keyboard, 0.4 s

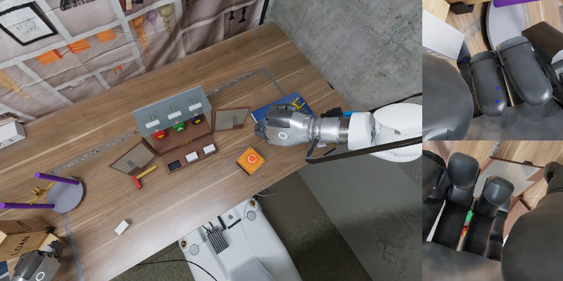R 179 523 245, 1 67 74, 100 1 -1, 42, tips -53 -133 240, -51 -187 240, -11 -127 172, 11 -127 167, 23 -134 139. L -538 716 -137, -73 57 38, 46 1 89, 41, tips -75 140 220, -76 195 222, -32 148 128, -13 151 125, 2 166 111. Camera 776, 0 94 33, 100 0 0

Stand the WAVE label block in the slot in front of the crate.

R> z2 L> a1 f8 s1 x41
